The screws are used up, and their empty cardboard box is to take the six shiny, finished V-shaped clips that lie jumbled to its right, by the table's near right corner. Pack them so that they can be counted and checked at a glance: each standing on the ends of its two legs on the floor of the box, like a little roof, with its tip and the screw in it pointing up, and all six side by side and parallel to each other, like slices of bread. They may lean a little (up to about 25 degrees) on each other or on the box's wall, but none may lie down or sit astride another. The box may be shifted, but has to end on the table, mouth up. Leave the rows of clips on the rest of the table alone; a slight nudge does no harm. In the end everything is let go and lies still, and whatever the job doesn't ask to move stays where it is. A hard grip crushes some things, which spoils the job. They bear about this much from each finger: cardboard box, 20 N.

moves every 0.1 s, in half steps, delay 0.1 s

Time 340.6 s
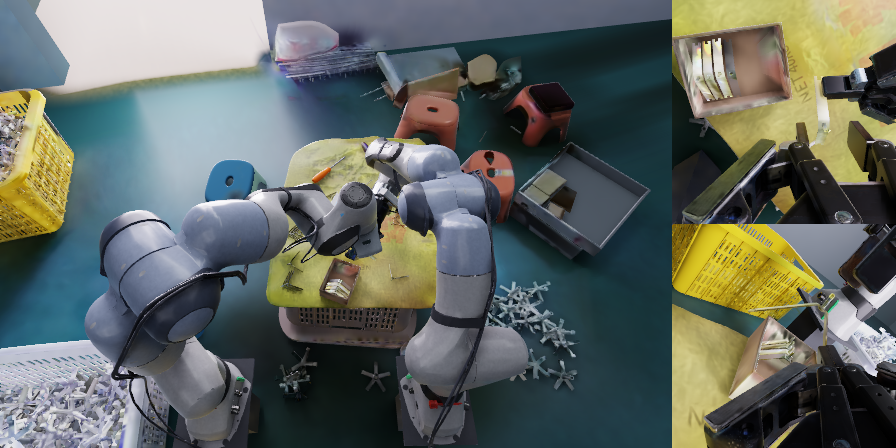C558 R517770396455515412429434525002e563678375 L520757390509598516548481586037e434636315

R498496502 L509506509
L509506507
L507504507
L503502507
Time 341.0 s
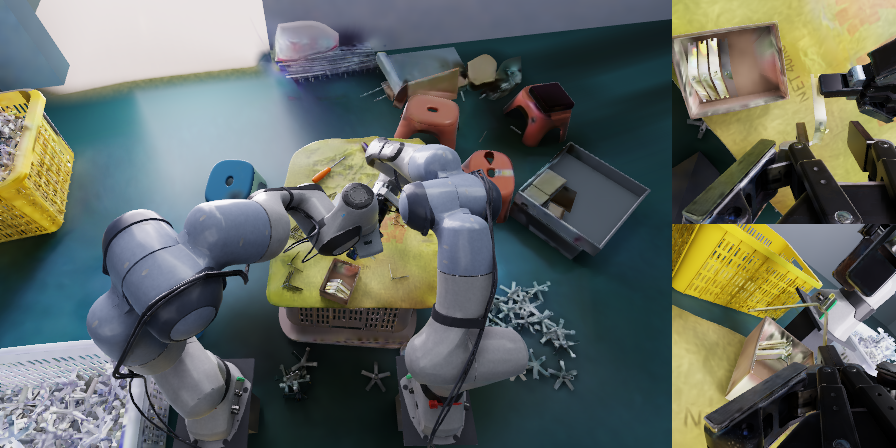C558 R517769396454515412430434525002e563677374 L521758390509598517548481585037e435636316

hold
hold
hold
L498498498
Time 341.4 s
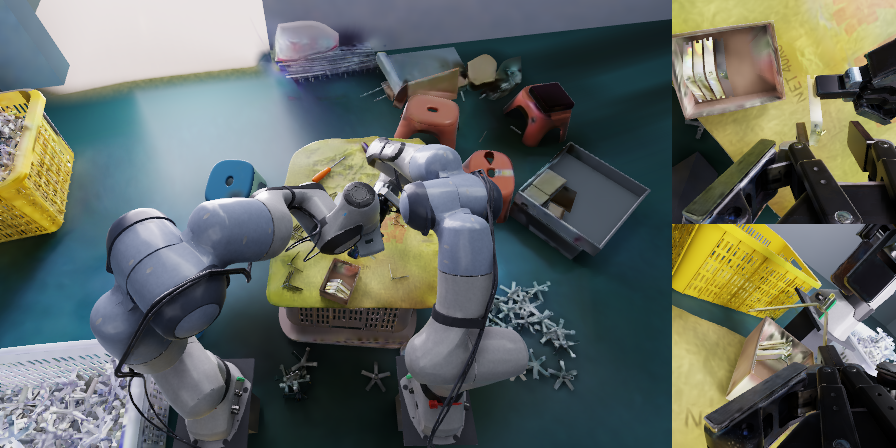C558 R517769396454515412430433526002e563677374 L522759391509598517548481586037e436637317

L498498498
L498498498
L498498498
L496498497
L496498497
L496498497
L500510500501496496500
L504522503501490494500
L505532505501490494500
L505544507501494496500
L503544507
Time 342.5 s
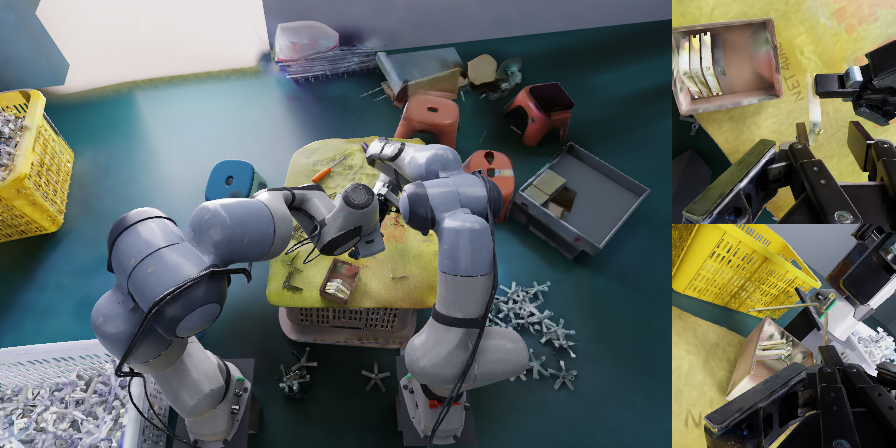C558 R517769396454515412430434526002e563677374 L522760392510598518545480587037e436637317

L503542507
L503530507
L501520504
L501510504
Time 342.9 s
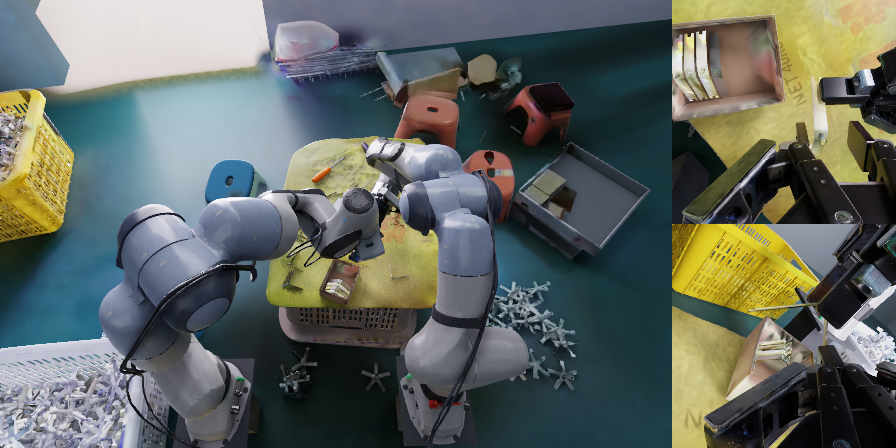C558 R517769396454515412430434526002e563677374 L523765392510598517545480587037e439638319

L501506504
L501506504500498498486
L501506504500498498486
L500506502500498498487
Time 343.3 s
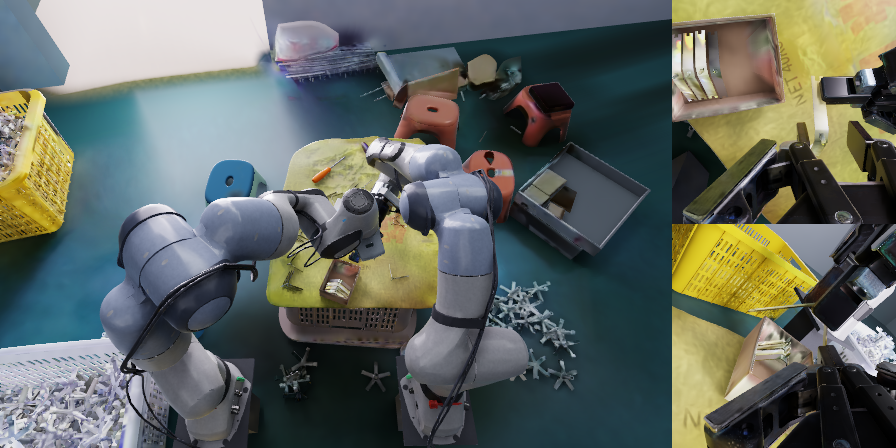C558 R517769396454515413430434526002e563677374 L523765392510598517545480587029e439638320

L500506502
L498506502
L498504500
hold
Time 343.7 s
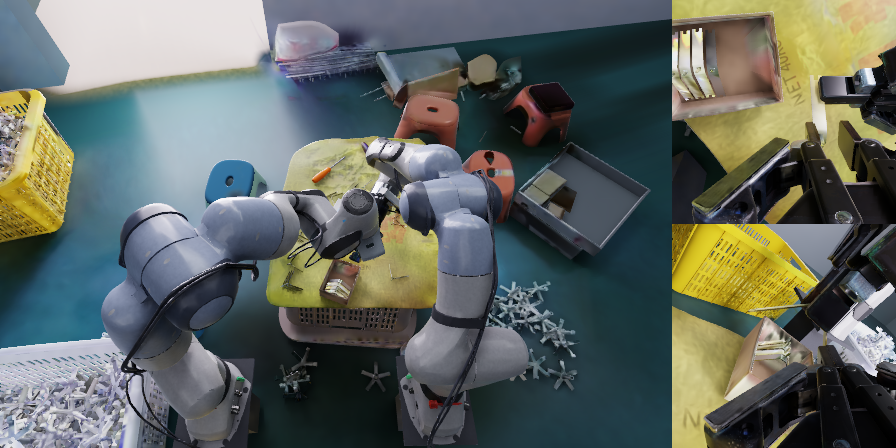C558 R517769396454515413430434526002e563677374 L523766393511598518544479587022e439638320

hold
hold
hold
L498498500500500500485
L498498498500500500485
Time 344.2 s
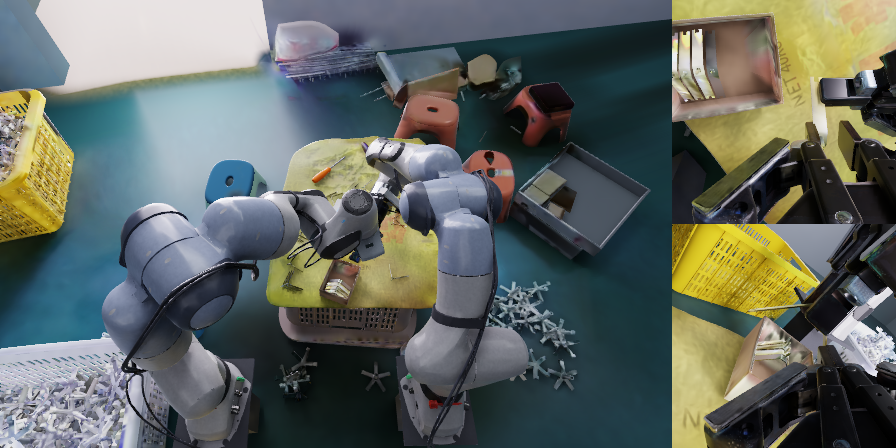C558 R517769396454515413430434526002e563677374 L523766393511598518544479588022e440638320

L500498498500500500486
L500496500
L500496500
L500496500
L500496500
L500496500
L500496500
L500496500
R500500500500498500517 L500496500
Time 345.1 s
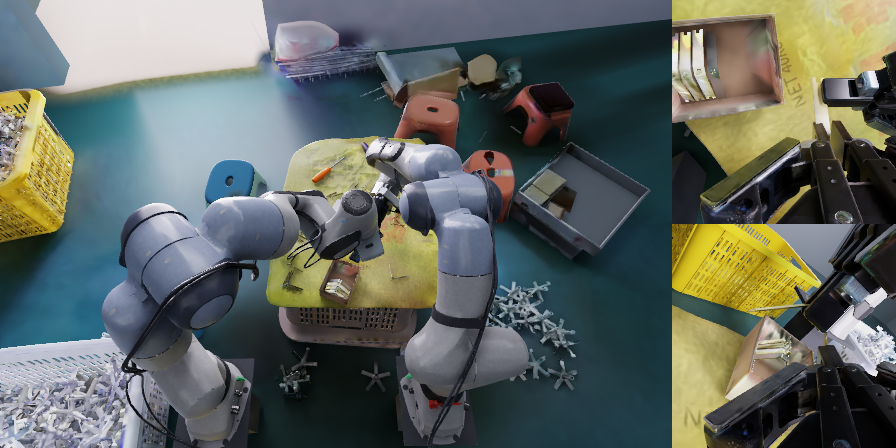C558 R517769397454515413430434526002e563677374 L523766393511598518544479588011e440638320

R500500500500498500517 L500496500
R500500500500498500516 L500496500
R502498500500500500505 L500496498
R504498503
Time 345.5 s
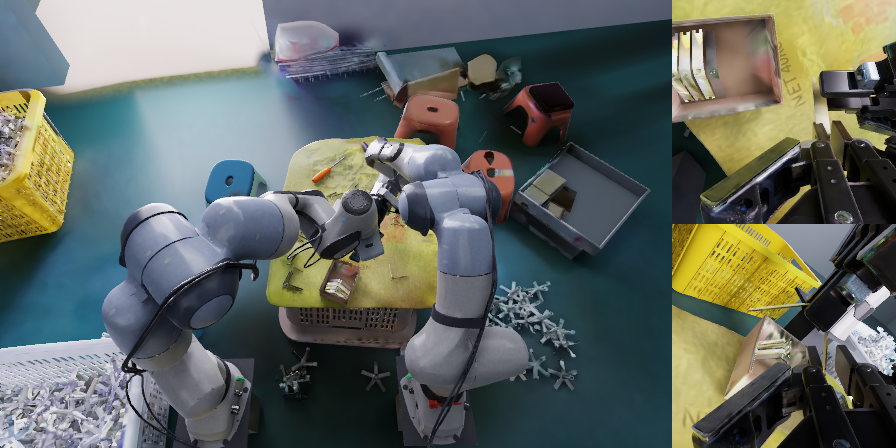C558 R516769396454515412429434526019e563677375 L523766393511598518543479588011e439638320

R504496503
R504496503
R502496502
R502496500
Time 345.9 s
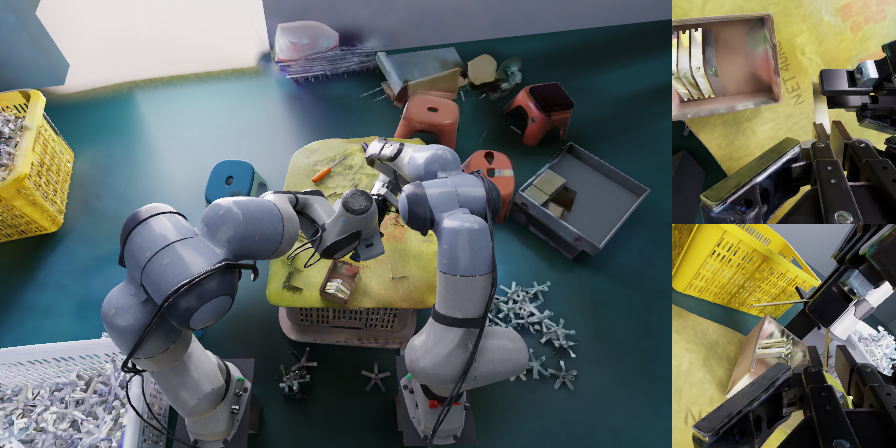C558 R517769397454515412429434526019e563677375 L523766393511598518543479588011e439638320

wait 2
R514494518500500498500 L493502491
R525492536501500496500 L488504482
R548500531505508464500 L479508477493510507500
R566512519511514435500 L472508472484518510500
R580522493517522411500 L467506475478528515500
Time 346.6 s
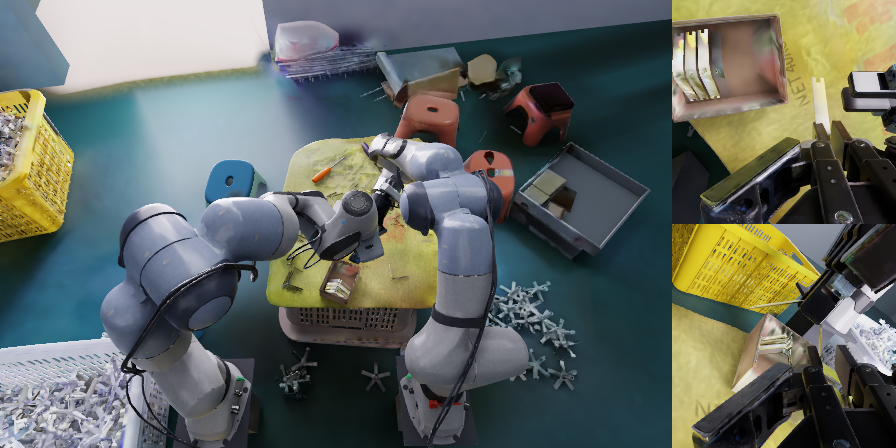C558 R520769401453519414425440528019e563676374 L522766391509598516545481587011e439638320

R583522467520528398500 L468504481470532514500
R581516445525536392500 L476502486466534511500
R579512430527544393500 L483504490464534509500
R580512422528552399500 L489508490463534507500
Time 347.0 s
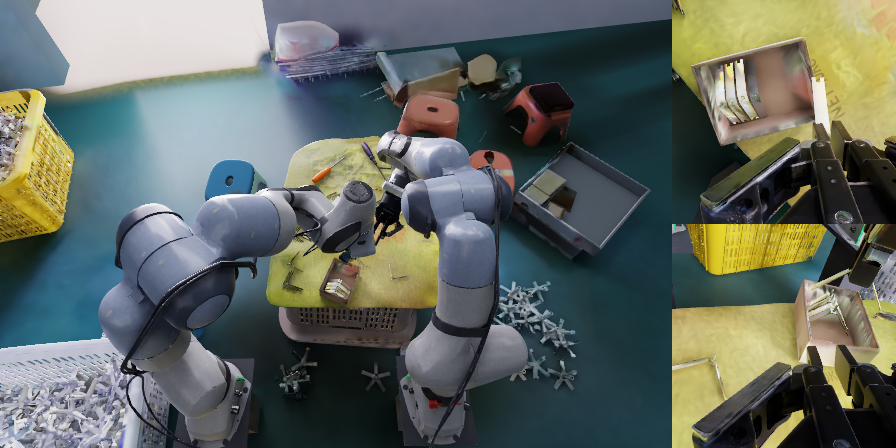C558 R531774403456548424410479539019e562663365 L514767388500600504559497581011e438638320

R582514419530558403500 L495514491463534507500
R586516421533566412500 L499522492461534505500
R586518423536570416500 L503528494459534502500
R585516427539576425500 L505532495456534500500
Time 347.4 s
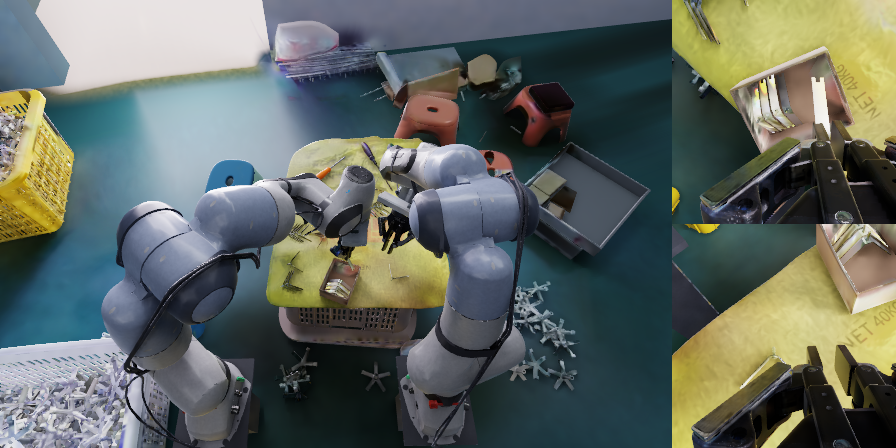C558 R543777397466577445427515566019e562646345 L508765386492599489571513569011e439639323

R581516429542580431500 L505534495456534500500
R567526437540572445500 L511542495460528496500
R556536443538562457500 L519548497466522495500
R534546456528538474500 L527550496475514492500
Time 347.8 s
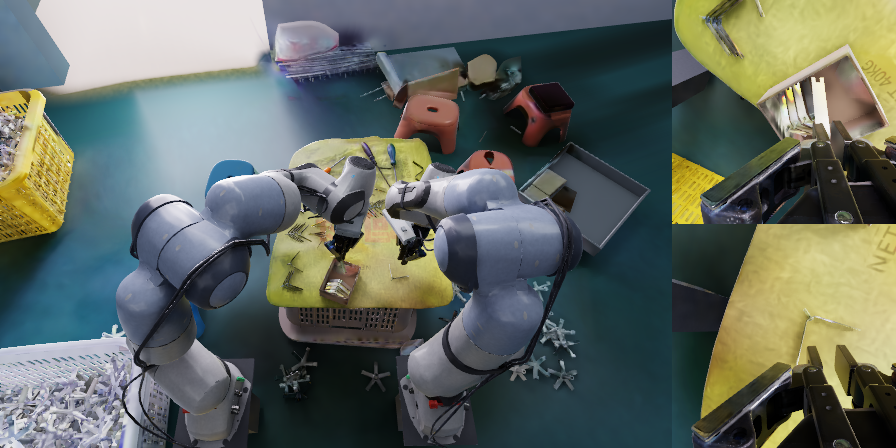C558 R555782390480594472468521592019e567636326 L504767386485595474580527554011e442642329

R518552470518518486500 L531548494481508491500
R508536485509504493500 L531536494485504492500
R501520496507498495500 L531526494487502490500
R497510504505498497500 L529518496489500490500
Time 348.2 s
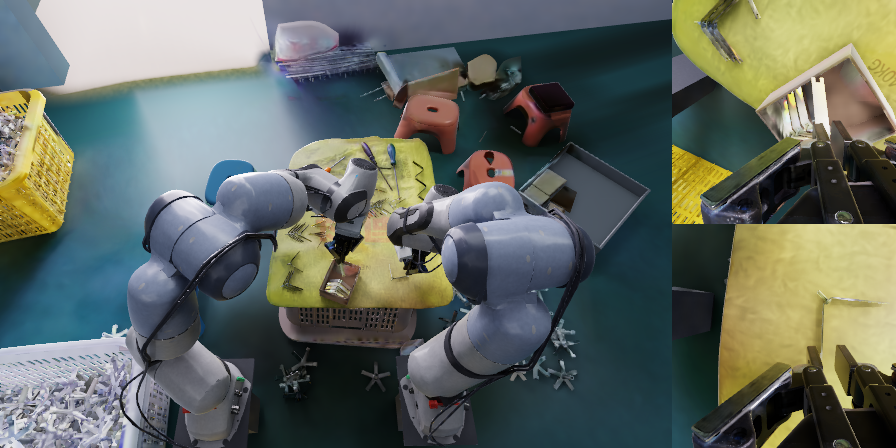C558 R559788385484597481482516597019e569635321 L504772386483594470581531549011e445645333

R495506503504498499500 L529514496489500490500
R495504503504498499500 L527514496489500490500
R495504503504498499500 L527516496489500490500
R496504501 L523516497491500493500
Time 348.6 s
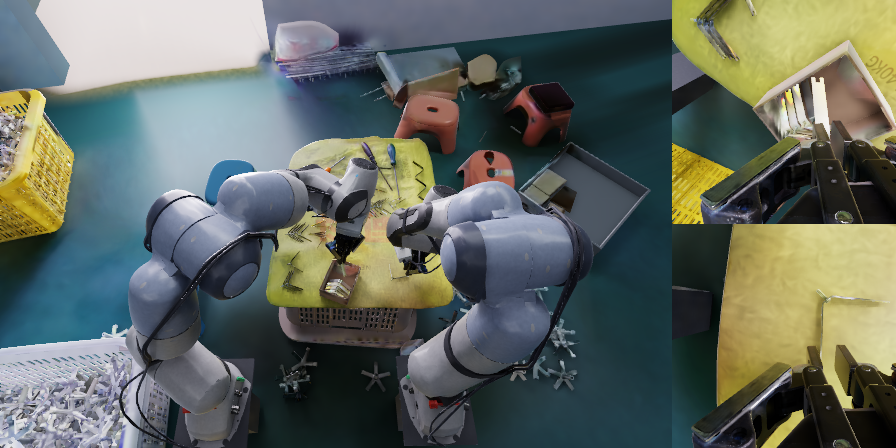C558 R559788386485597482482515597019e569635322 L505772385484594469582530549011e445645334

R496504499 L514514500495500495500
R498504498 L508510499
R501502496 L504502499
hold
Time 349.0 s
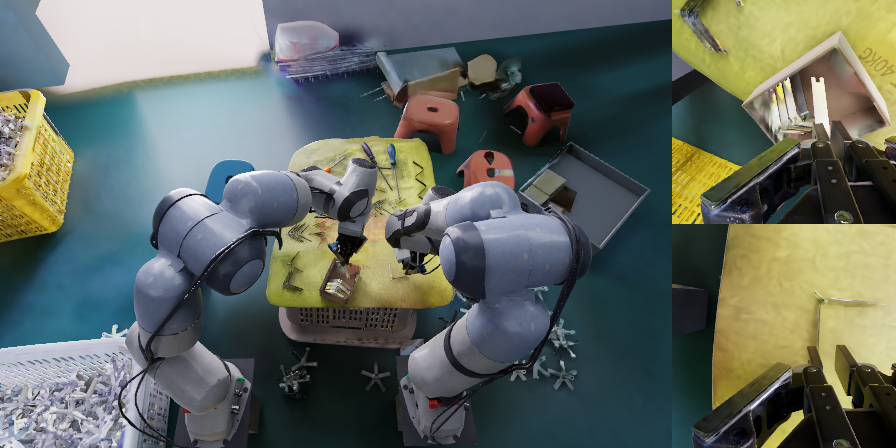C558 R558789386486597483481514597019e568635322 L507774385486593466583530548011e447647336

L500494500
L498494500
L496496499
L496496497
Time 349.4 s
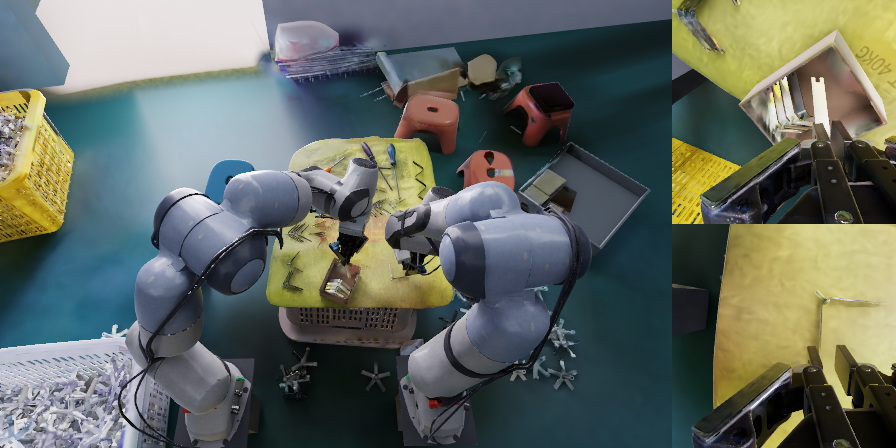C558 R558789385486597483481514597019e568635322 L508774385487593466583529548011e447647336

L496496497
L496496497
L496496497
L496496497
R498500502 L498502498500500502500
R498504502 L498508498498502502500
R498506502 L500520498
R498510502 L500532498
R500510500 L502544498
R500510500 L504554499
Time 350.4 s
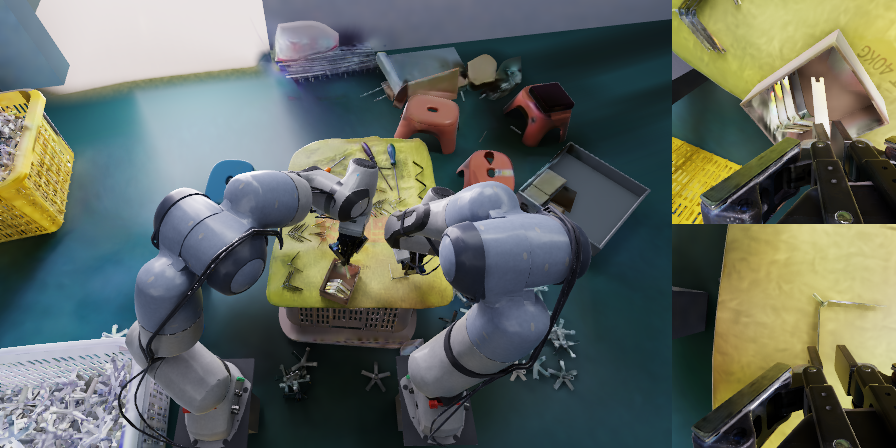C558 R558789386485597483482514597019e568635322 L508775385486593465583530548011e447647336

R502508500 L506558503500496502500
R502506500 L507560505501492504500
R502506500 L507554507508462515500
R502506500 L507550507512434526500
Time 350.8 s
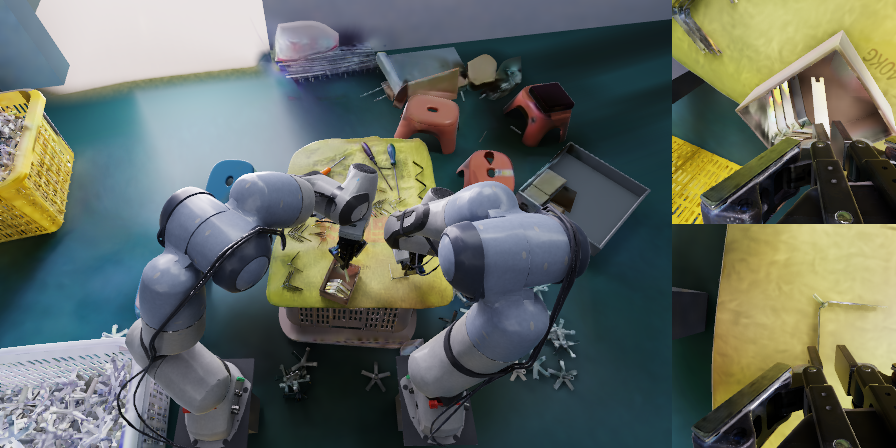C558 R557789386485597483482514597019e568635323 L507780384485592464581532549010e449649338

R500510500 L507544507516418533500
R500514500 L507540507516414533500
R498516500 L505538505512432526500
R498516498 L505538505511450520500
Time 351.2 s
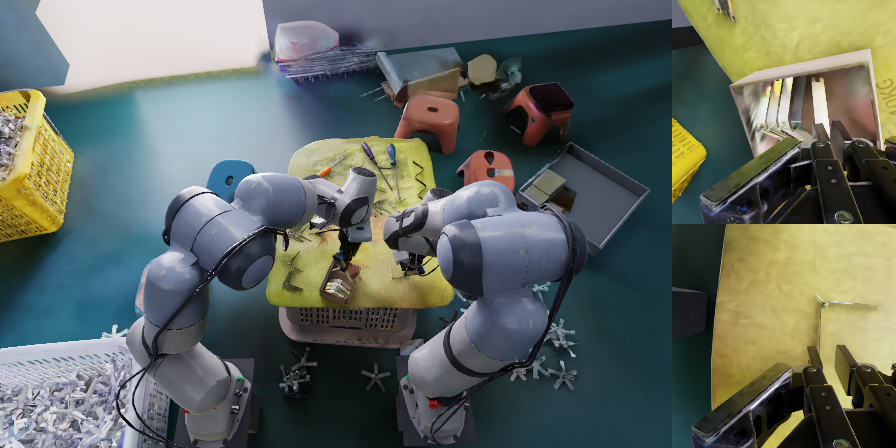C558 R557791385485597483483514597019e567636324 L507783384486592463551539577010e450650339

R498516498 L504536503509472511500
R498516500 L504536503507484507500
R498514498 L502536500505492505500
R498514498 L500536500504494503500
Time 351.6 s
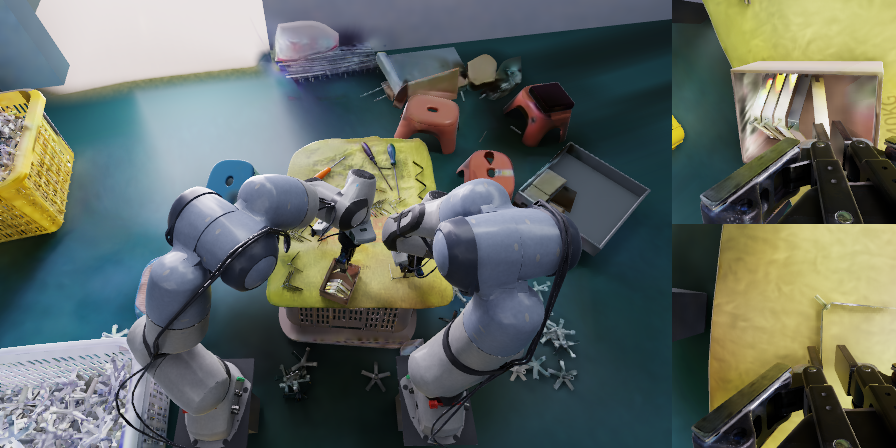C558 R557793385486597483483514597019e566636326 L507786384486592463537539584010e451651339

R498512498 L502534500504496503500
R499510496 L502532500504496503500
R498506498 L504528501
L504526503
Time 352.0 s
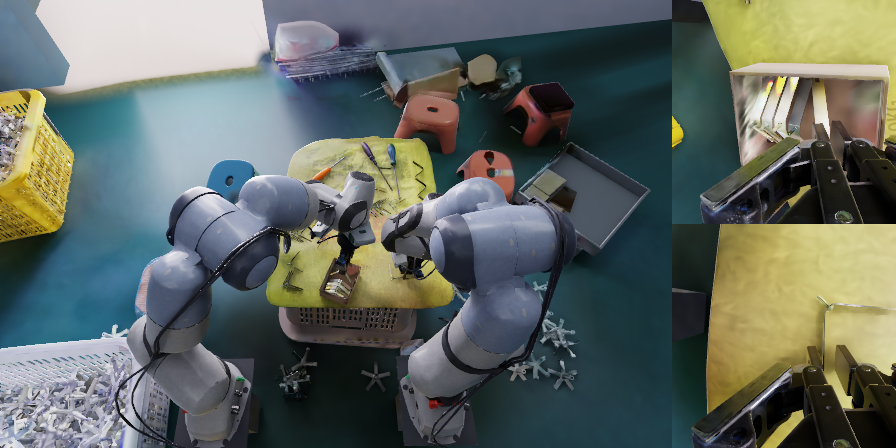C558 R557795385486597483483515597019e566637327 L506787384486592463537540584010e451651340

L506524503
L506524503
L506522503
L506522503
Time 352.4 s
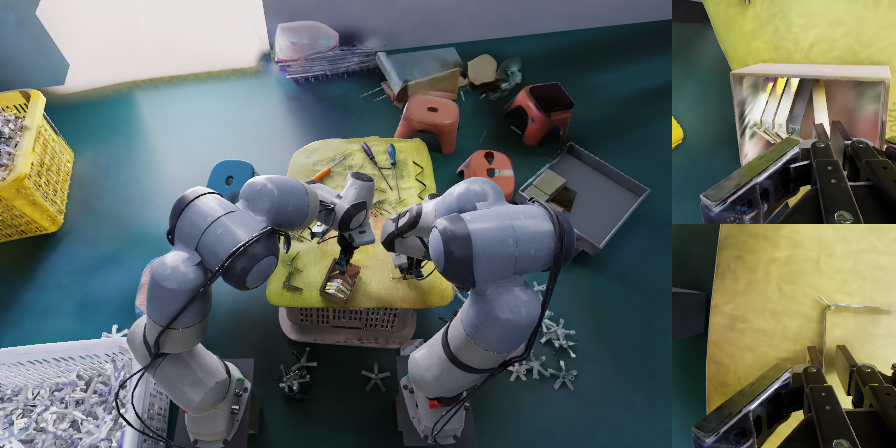C558 R557795384486597483482515597019e565637328 L506788383486592463536539584010e452652340

L506520503
L504516503
L502508502
hold
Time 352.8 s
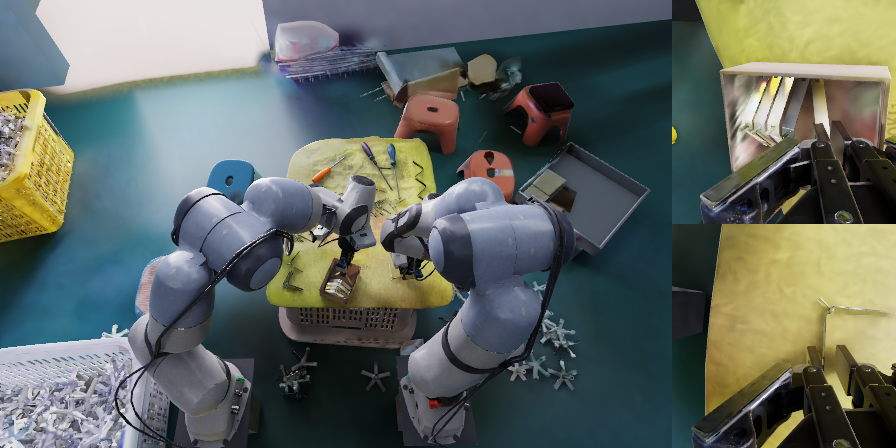C558 R557795385485597483481514597019e565637328 L507790383485592465535538585010e453652340

L501496504
L502494502
L502494502
L502494502
L502496500
hold
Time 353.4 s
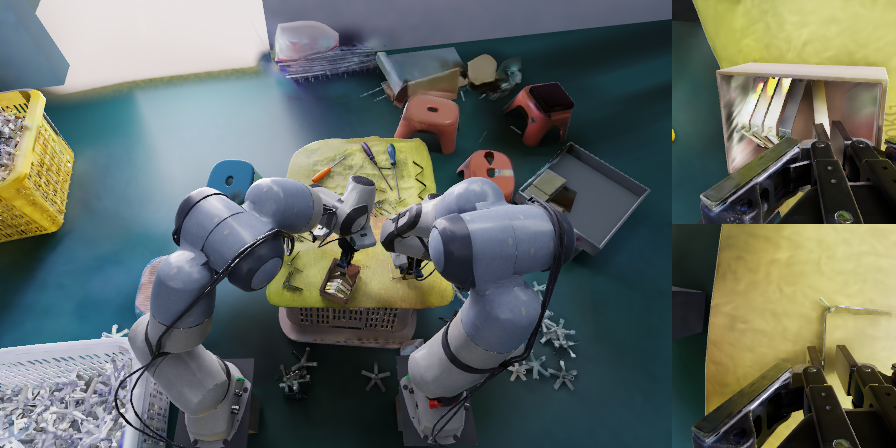C558 R557795385485597483481514597019e565637328 L507791384485592465535538586010e453653340

hold
hold
hold
R500500500500502500481 L499498496
R500500500500502500481 L497496493
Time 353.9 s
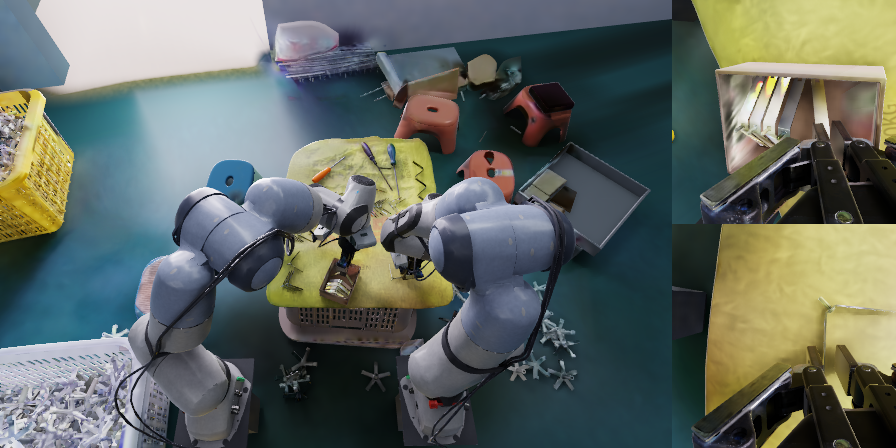C558 R557795384485597483481514597018e565637328 L507791384485593465535538586010e453653340

R500492500500502500482 L497496493500500500504
R500484500 L497496493
R500472498 L497494493
R500460498 L495492491
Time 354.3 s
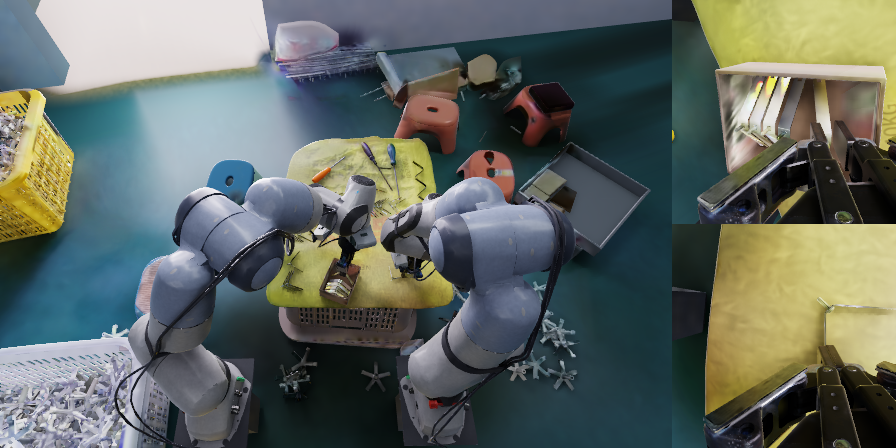C558 R557795385485597483482514597002e566637327 L507791384485593465535538586014e453653340

R500438498 L494490487
R499420496 L492486483
R497414493493502505498 L491486480
R499412492487502508498 L489486478
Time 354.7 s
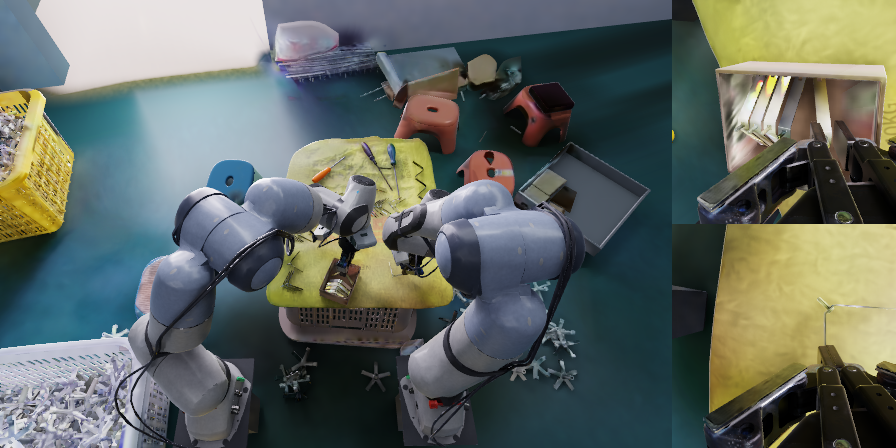C558 R557790385485597483481514597002e568636323 L507790384485593465535538586014e453653340

R501408494475502517498 L489488480
R504404501469502522498 L490490484
R496418512460502529498 L492490487
R485434520455502534498 L492490487
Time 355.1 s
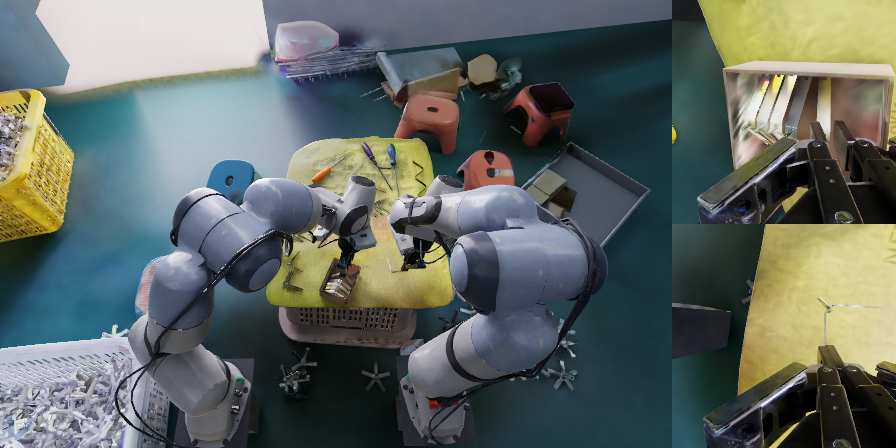C558 R554778383475593472480523595002e571634317 L507790383485592465535538586014e453652339

R472458528453500536498 L494486487
R467482534449500535498 L493482489
R462500537447498535498 L497470493
R462510539444496537498 L497458495
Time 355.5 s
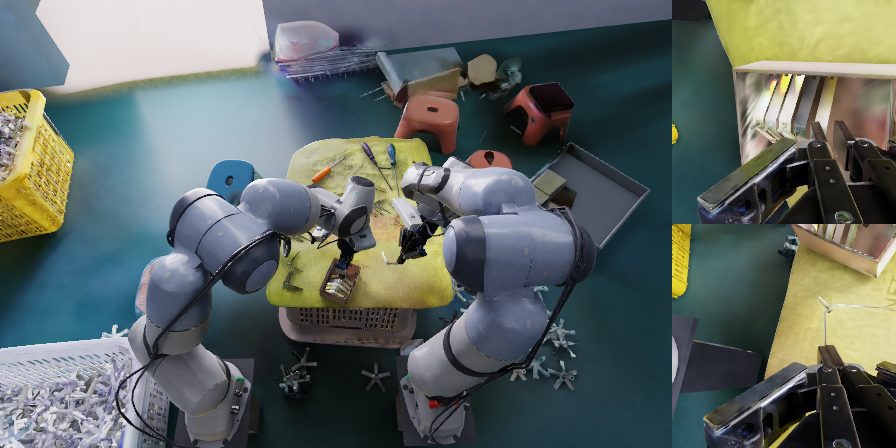C558 R549769385457578455475538589002e569637326 L506788382485593465535538586014e452650338

R462510539444496537498 L496438497
R460508541444496539498 L496422497
R458504539444496539498 L502394502505502497500
R456498538444496541498 L507372507511502493500
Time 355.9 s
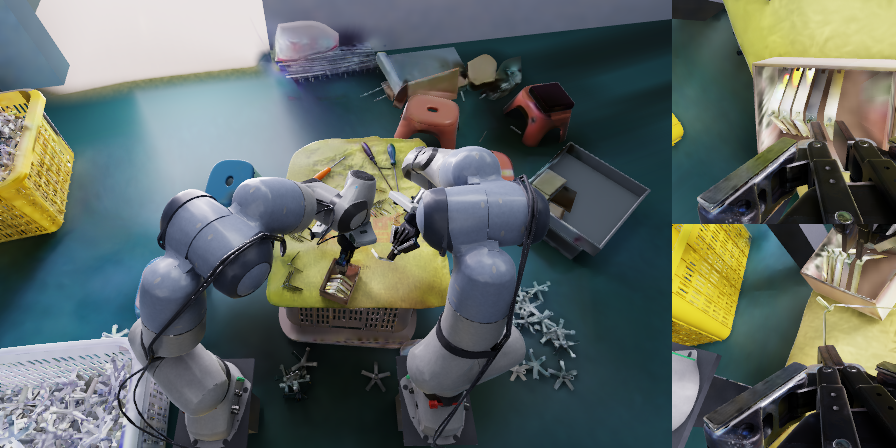C558 R542770388444555438466553577002e564648348 L506780381486593465535538586014e448647334

R457496534444496541498 L529368522537508481516
R457494530444498541498 L546374533559514472516
R462494515450498537498 L553412538571518470521
R467494503453496534498 L550446535575518472508
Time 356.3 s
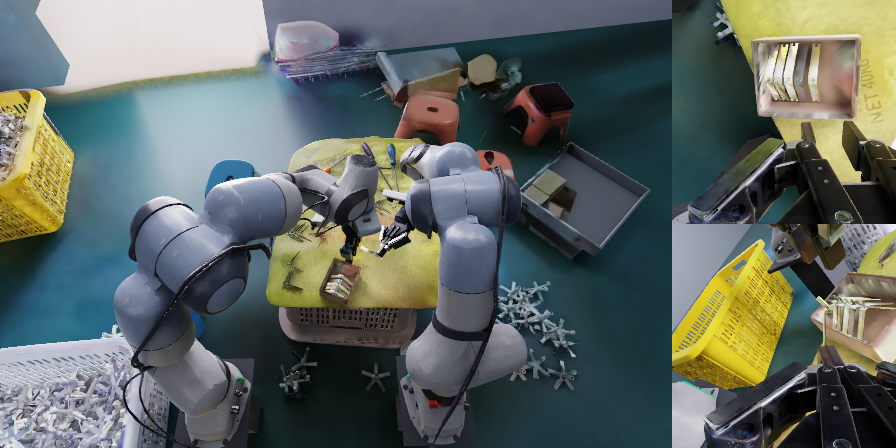C558 R534770391436525427454563562002e564663365 L514761385496598481540519589029e441640325

R477490493462496527498 L540484530564516479506
R481486489469496522498 L534510529551514485500
R491484495480498515498 L521516523531510492500
R500480502486498510498 L511512520519508497500
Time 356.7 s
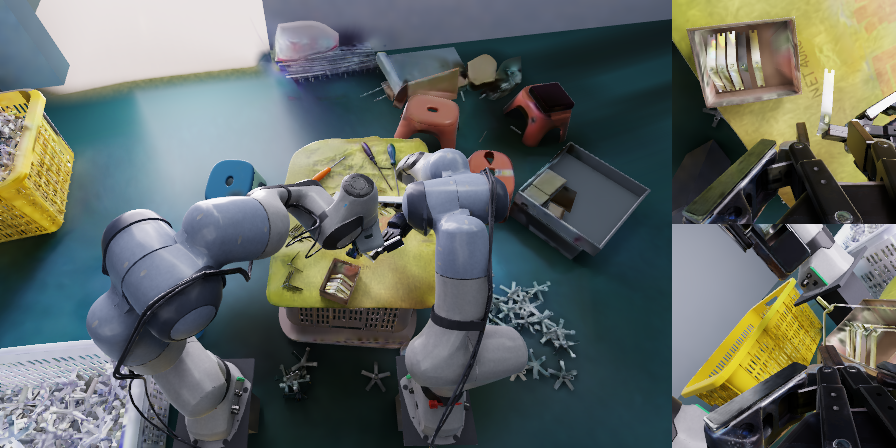C558 R529771389435505424445566551002e565674373 L521757388508599510546487588036e435636316

R505480505491498507498 L505504519512506500500
R507478507493498505498 L505500519510506501500
R507482507493500503498 L504500517508506503500
R505482505493500503498 L504500517508504503500
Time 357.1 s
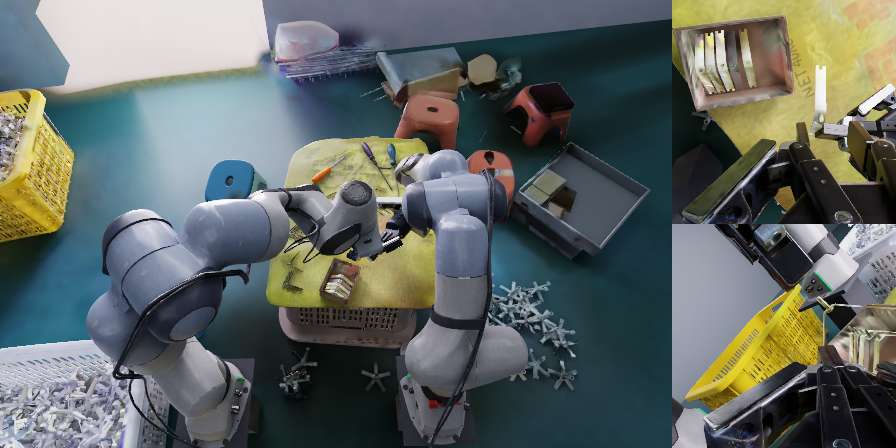C558 R528771389435502424443565550002e565676374 L521758389510599514547483587036e435636316

R506486503493500503498 L504502515506504501500
R506492503494498499498 L505502511
R504498501494498497498 L503504508
R502502498496496497498 L501504506
